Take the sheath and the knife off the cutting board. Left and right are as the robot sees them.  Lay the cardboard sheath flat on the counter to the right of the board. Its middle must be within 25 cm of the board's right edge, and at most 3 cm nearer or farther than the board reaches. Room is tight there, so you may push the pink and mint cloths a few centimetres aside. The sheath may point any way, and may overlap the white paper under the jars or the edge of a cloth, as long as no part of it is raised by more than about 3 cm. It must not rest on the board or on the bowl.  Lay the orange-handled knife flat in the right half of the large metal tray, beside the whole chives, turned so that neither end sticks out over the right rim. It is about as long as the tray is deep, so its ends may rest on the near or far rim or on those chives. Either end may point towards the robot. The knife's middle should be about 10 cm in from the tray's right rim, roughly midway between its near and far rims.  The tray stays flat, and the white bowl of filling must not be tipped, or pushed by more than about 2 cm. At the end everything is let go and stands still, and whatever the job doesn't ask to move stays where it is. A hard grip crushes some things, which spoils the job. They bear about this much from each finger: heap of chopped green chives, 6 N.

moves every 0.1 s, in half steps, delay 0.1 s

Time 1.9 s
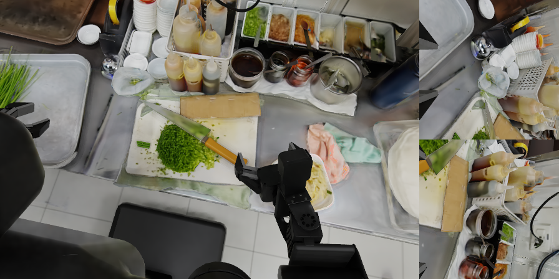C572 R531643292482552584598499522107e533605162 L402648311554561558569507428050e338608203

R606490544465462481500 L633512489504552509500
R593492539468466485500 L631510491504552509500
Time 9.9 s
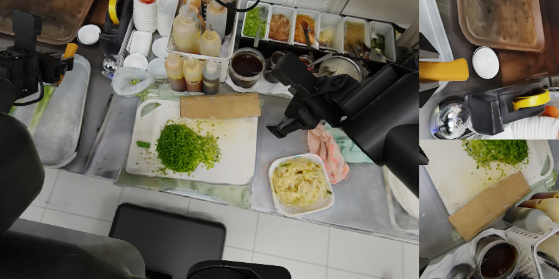C572 R539652316464589529550493586100e576563227 L396663361505572569596515477029e377642255

R434550544486448476500 L457522536500470498490
R431544548487448478500 L475524526502484498490
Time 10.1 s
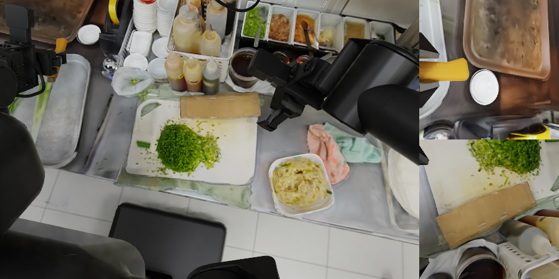C572 R532656320467593518533494594100e571556244 L389665365496572569599514492029e383643258

R438538543488454482500 L479534517500492500490
R445534539492462483500 L484544510
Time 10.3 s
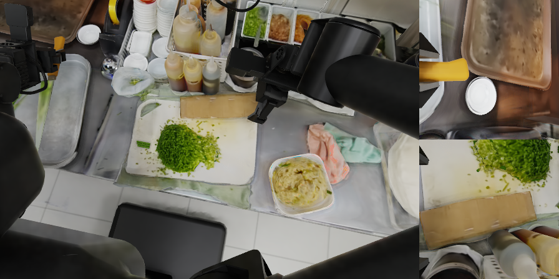C572 R525660325472596508515496599100e565554258 L387667368493572569599513496029e386643258

R463526525495474489500 L490548502e478502484
R473516516496482493500 L495554497e473502481
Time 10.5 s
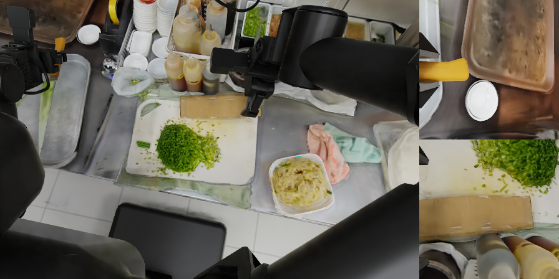C572 R521663329477597502502498600100e559555266 L387671369493572569599513497029e385643258

R490508508497492497500 L489548496
R493502504 L494544493
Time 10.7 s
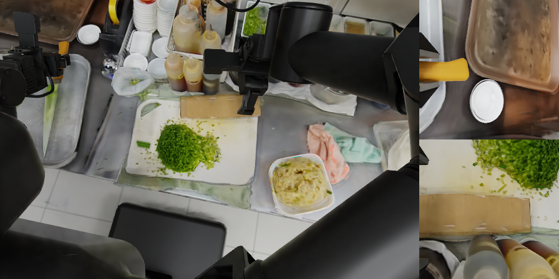C572 R519665330479598500497499600100e556555270 L386676370493572569599513497029e383643256

L499526494
L499514496
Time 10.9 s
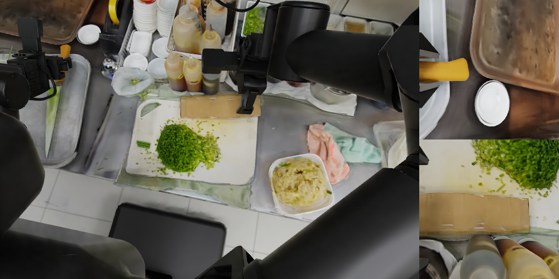C572 R518665330479598500497499600100e556555270 L386679369492572569599513497029e383643255

Le489500498
hold
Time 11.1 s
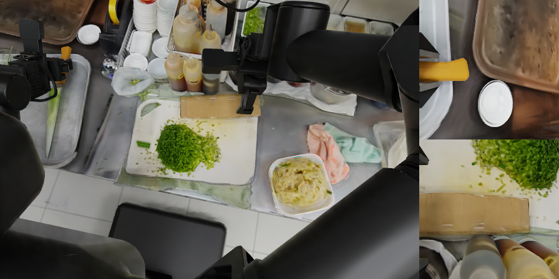C572 R518665330479598500497500600100e556555270 L386680369493572569599513497029e382643255

hold
hold
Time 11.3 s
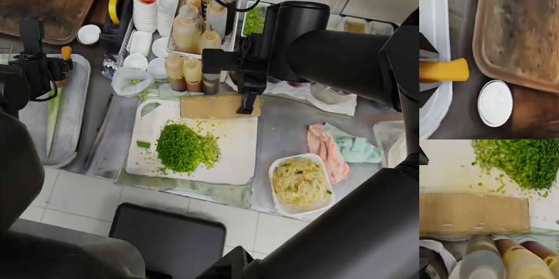C572 R518665330479598500497500600100e556555270 L386680369492572569599513497029e382643255

hold
hold
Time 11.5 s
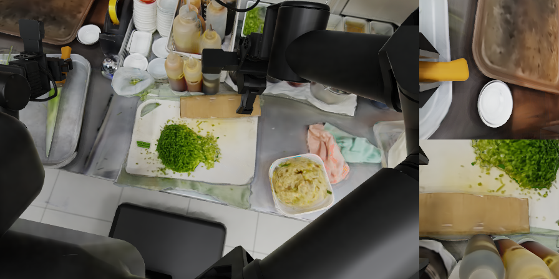C572 R518665330479598500497500600100e556555270 L386680369492572569599513497029e381643255

hold
hold
R497522503 L500500498500500500520
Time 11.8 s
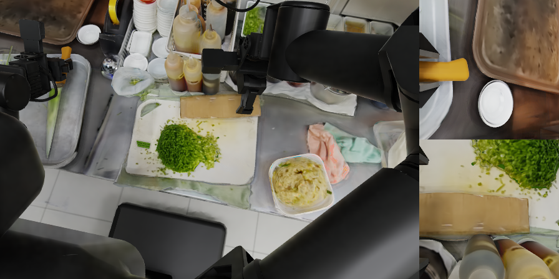C572 R518665330479598500497500600100e556556270 L386680369492572569599513497029e381643255

R491542506 L500500498500500500520
R487560505 L500500500500500500517
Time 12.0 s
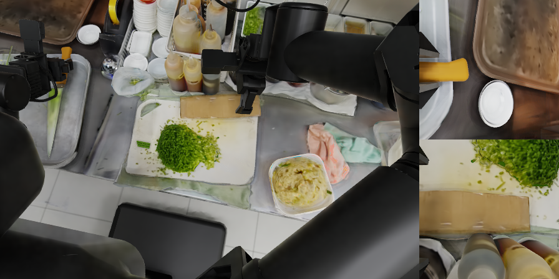C572 R518667331479598500497499600100e555557272 L386680369492572569599514497037e381643255

R485566505 L500500500500500500505e478496501
R488554503 L501482487e474498496
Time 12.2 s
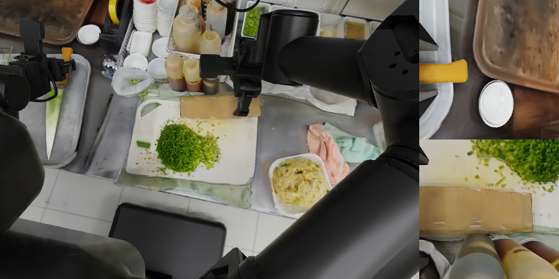C572 R516673332479598500497499600100e553561274 L386680369493572569599513497047e381643255

R490540500 L495466477
R492532502 L502436456
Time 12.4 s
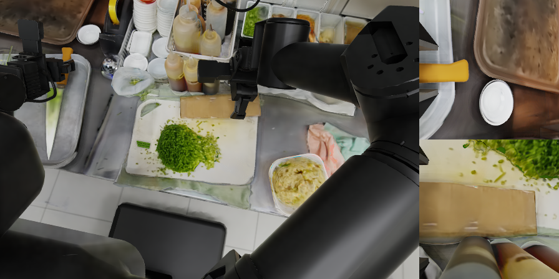C572 R515678332479598500497500600100e552565276 L386678367492572569599514497048e379643254

R494532499 L504416438
R494528499 L502408426512502489500
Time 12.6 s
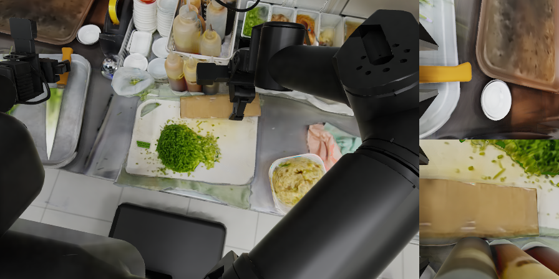C572 R514682332479598500496500600100e551567277 L386671362492573568599514497048e379643252

R494526499 L498408420520502481500e482502412
R496516501 L488430421517500484500e480498412
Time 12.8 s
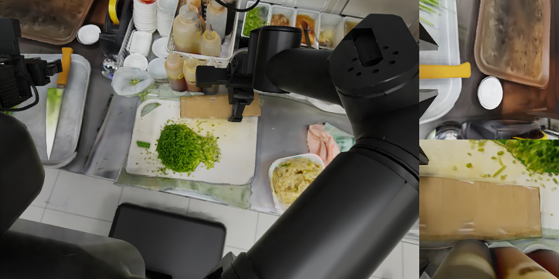C572 R514684332479598500497500600100e550569278 L387661355498569573600508496048e379644246

R500506500 L485442432514498489500
L493462450508500492500
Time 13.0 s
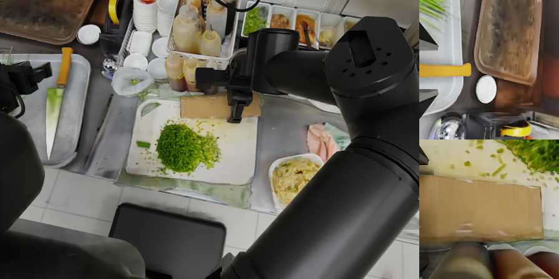C572 R514686332479598499496500600100e549570278 L386653347501564577600503496048e377644238

L497474468507500494500
L498486484e483494481
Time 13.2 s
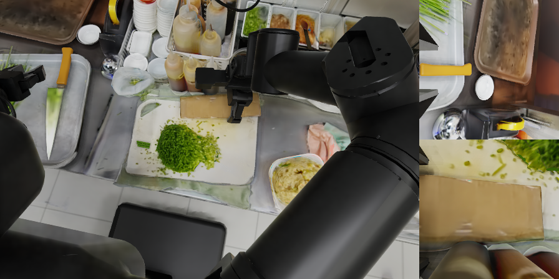C572 R514686332479598499496500600100e549570278 L385650343503562579600500497048e378643233

L503498493e484496493
L496502499
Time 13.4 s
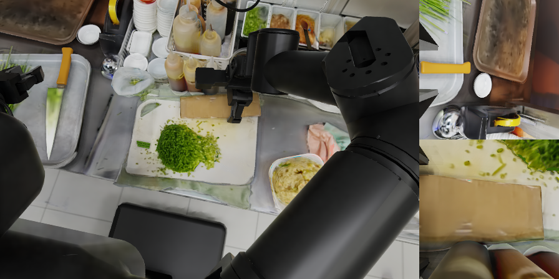C572 R514686332479598499496500600100e549570278 L385649342504561579600499496048e377643231

hold
hold
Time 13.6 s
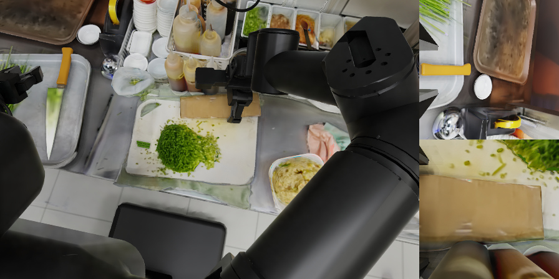C572 R514686332479598500496500600100e549570278 L385649342503561579600499497048e376643231

hold
hold
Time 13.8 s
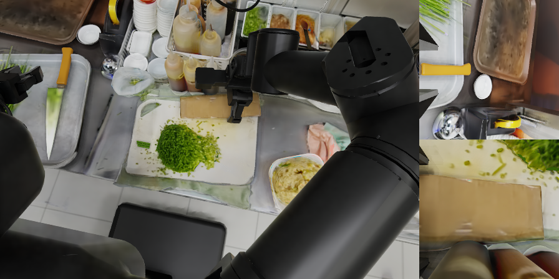C572 R514686332479598500497500600100e549570278 L385649342503561579600499497048e376643231

R500500500500502500460
R500500500500502500460
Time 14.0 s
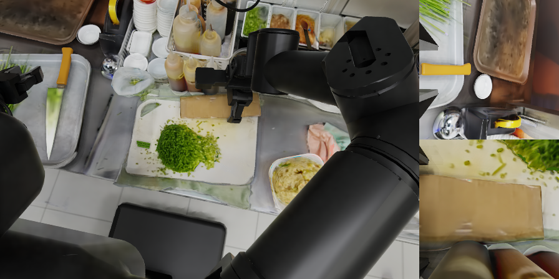C572 R513686332479598500497500600095e549570278 L385649342503561579600499497048e376642231

R500500498500500500460
R500500500500500500460
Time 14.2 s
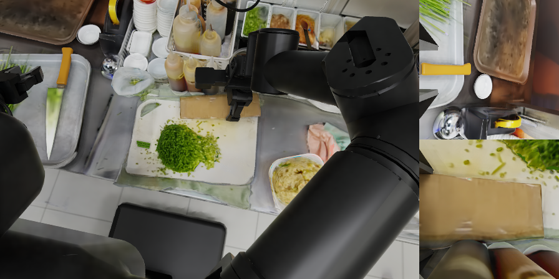C572 R513686332479598500497499600084e549570278 L385649342503561579600499497048e376642231

R502500500500500500460
R502500500500500500460
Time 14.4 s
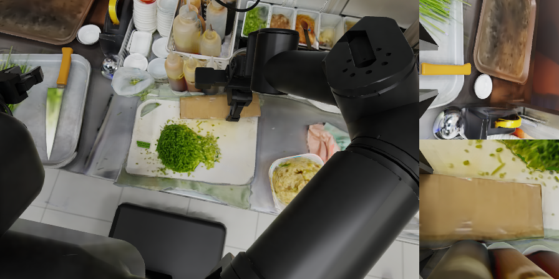C572 R513686332479598500497499600084e549570278 L385649342503561579600499497048e376642231

R501484496
R500466492
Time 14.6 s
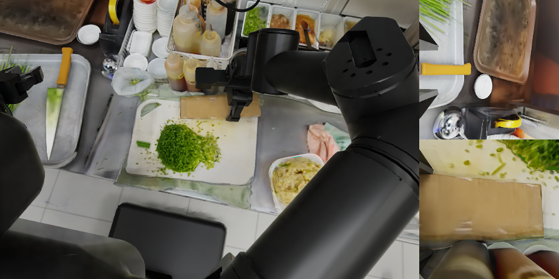C572 R513685332479598500497499600084e550569278 L385649342503561579600499497048e376642231

R502452481
R504446470
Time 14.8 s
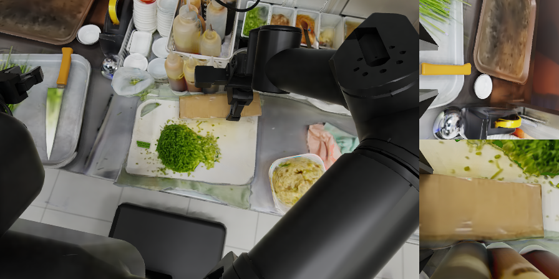C572 R513681331479598500497499600084e551566276 L385649342503561579600499497048e376642231

R502456473
R502468481
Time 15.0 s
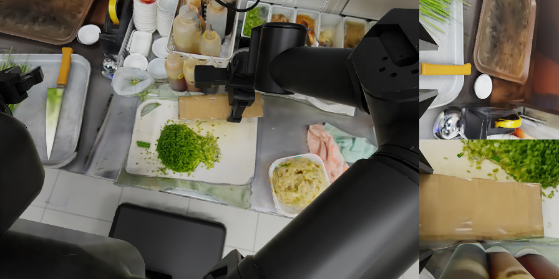C572 R513676328479598500497499600084e554562274 L385649342503561579600499497048e376642231

R502484489
R501496496
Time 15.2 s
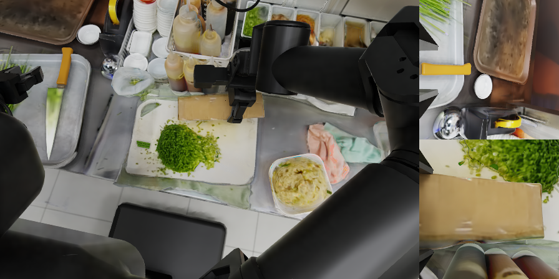C572 R513673327479598500496499600084e555560272 L385649342503561579600499497048e376642231

hold
hold
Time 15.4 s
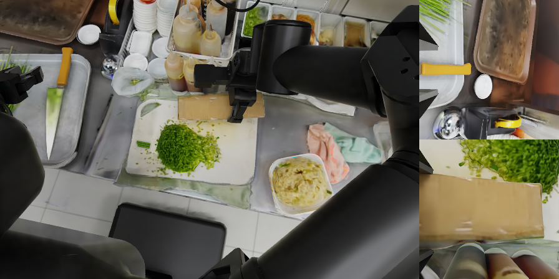C572 R514673326479598500497499600084e556560272 L385649342503561579600499497048e376642231

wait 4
R516498482500510500490
R533494464500520500490
R558490440500536500490
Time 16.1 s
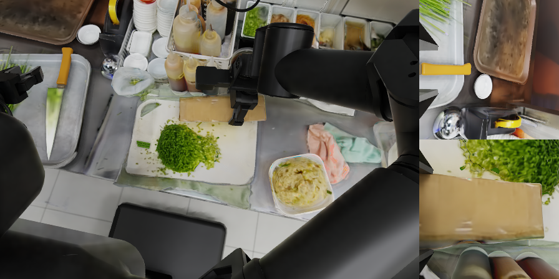C572 R516673324479598501502499600084e558559269 L385649342503561579600499497048e376642231

R573486424500546500490
R561490441500554500490
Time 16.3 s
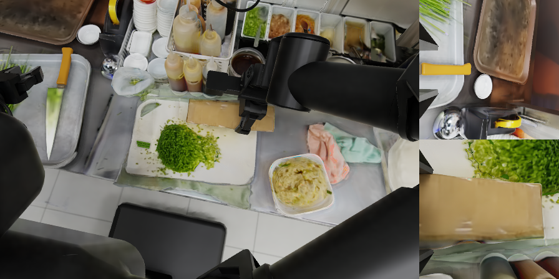C572 R522672317480598504516500599084e563558262 L385649342503561579600499497048e376642231

R538492469500558502490
R529492481502556502490
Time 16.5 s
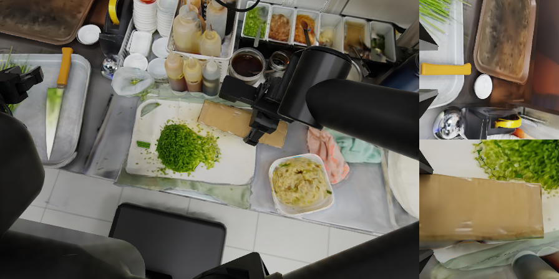C572 R528672311481598507537500593084e568559254 L385649342503561579600499497048e376642231

R529494483502556500490
R526496486500556500490
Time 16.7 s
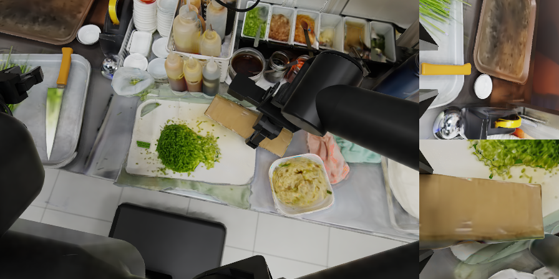C572 R532672309483598512556500583084e570560249 L385649342503561579600499497048e376642231

R526498490502556502490
R525500494502556500490
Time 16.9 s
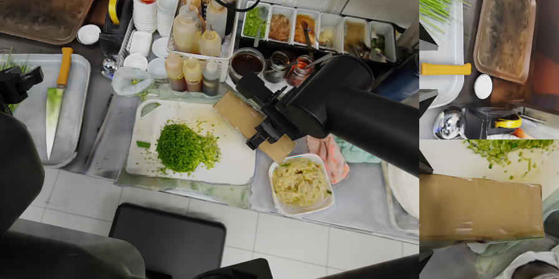C572 R534671307486598515572500569084e572562246 L385649342503561579600499497048e376642231

R526502496500558500490
R521502503500556500490
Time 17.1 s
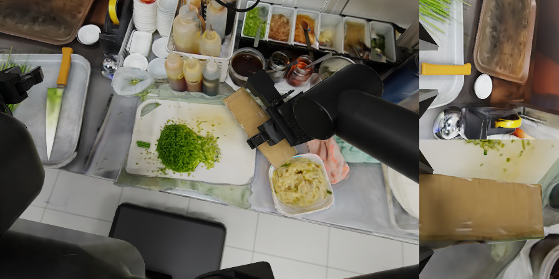C572 R537672306490598518586500552084e573563243 L385649342503561579600499497048e376642231

R522504505502556500490
R519504510502556500490
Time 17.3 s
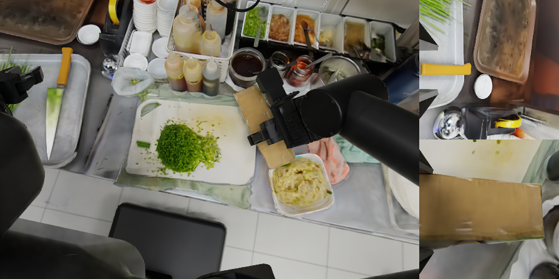C572 R539672306494598519595499532084e574565241 L385649342503561579600499497048e376642231

R517504511500558502490
R514504515502550500490
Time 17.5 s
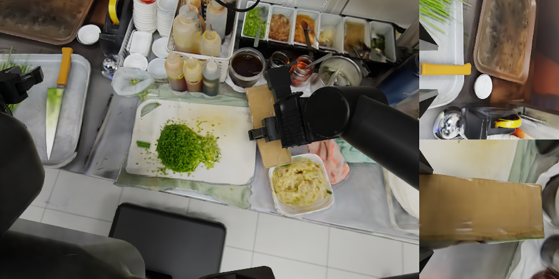C572 R541672307498598520599500511084e574566240 L385649342503561579600499497048e376642231

R512506516502544500490
R508514535500534500490
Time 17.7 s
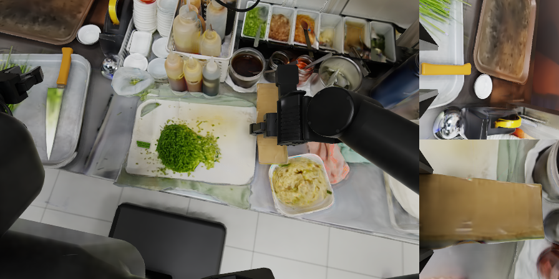C572 R542673309502598521600500493084e574567240 L385649342503561579600499497048e376642231

R508522556500526500490
R505536542502512498490
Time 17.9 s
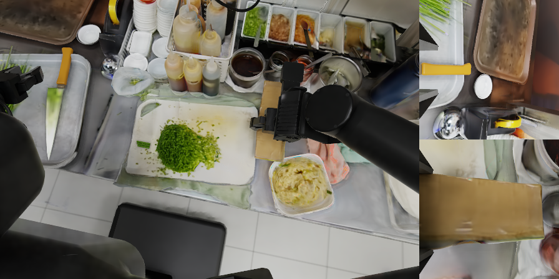C572 R543674313504598520598500481084e573568243 L385649342503561579600499497048e376642231

R505552515
R514548497
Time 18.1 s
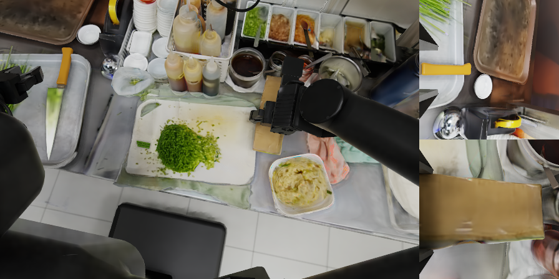C572 R543678317505598521598500478084e572569247 L385649342503561579600499497048e376642231

R525534492
R532522495
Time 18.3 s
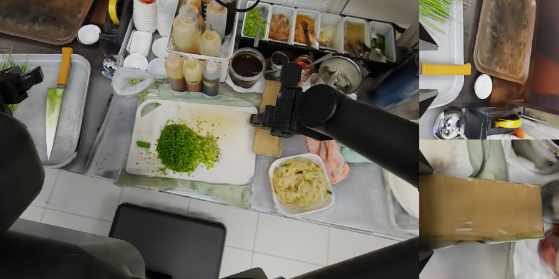C572 R545683316505598521598500479084e571571249 L385649342503561579600499497048e376642231

R532518495
R521520495500500500490
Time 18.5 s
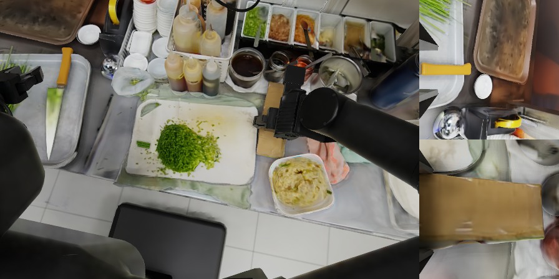C572 R548685316505598521598500479084e571572249 L385649342503561579600499497048e376642231

R511524495
R506516499
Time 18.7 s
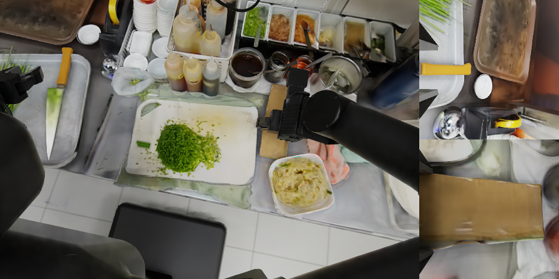C572 R549687315505598521598500479084e571572248 L385649342503561579600499497048e376642231

R502506502
R501500504
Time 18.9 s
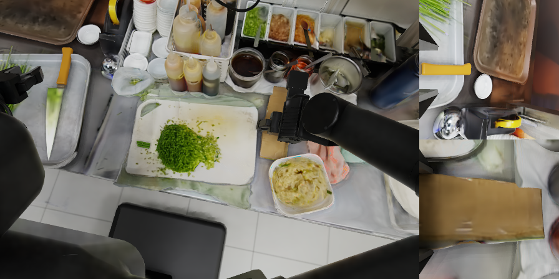C572 R550688314505598520598500478085e571573249 L385649342503561579600499497048e376642231

hold
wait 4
R500500502500498500514
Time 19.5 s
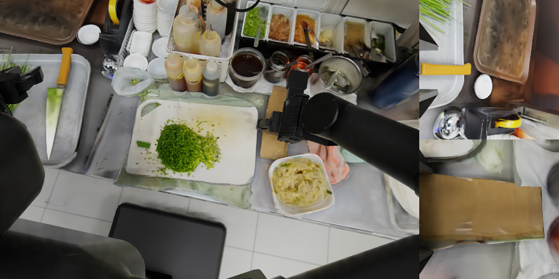C572 R550688315505598521598500479085e571573249 L385649342503561579600499497048e376642231

R500502502500498500514
R500500500500500500512
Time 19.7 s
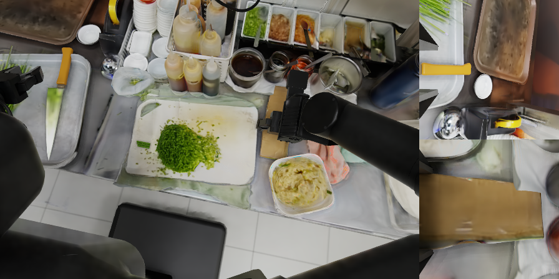C572 R550688315505598521598500479089e571573249 L385649342503561579600499497048e376642231

hold
R498476492
